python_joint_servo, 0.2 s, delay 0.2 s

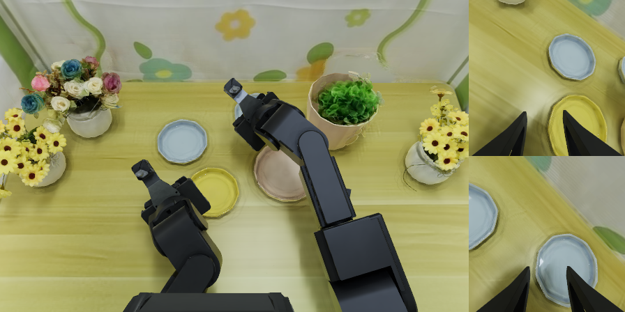R joints -27 2 18 -79 1 31 54, 547 -41 63, 61 34 -71, 69 -67 28, 39. L joints 3 3 -36 106 -14 69 -67, 371 102 69, 67 20 -71, 52 -82 25, 39. Camera 83 -13 757, 47 0 -88, 0 -100 0
right.servo_j([-0.467, 0.041, 0.310, -1.372, 0.011, 0.538, 0.950])
right.gripper.move(0.039)
left.servo_j([0.045, 0.061, -0.633, 1.858, -0.247, 1.199, -1.166])
left.gripper.move(0.039)

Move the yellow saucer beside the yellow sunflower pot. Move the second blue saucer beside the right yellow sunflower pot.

right.servo_j([-0.490, 0.009, 0.293, -1.317, -0.014, 0.526, 0.962])
left.servo_j([0.057, 0.078, -0.667, 1.808, -0.295, 1.189, -1.202])
left.gripper.move(0.040)
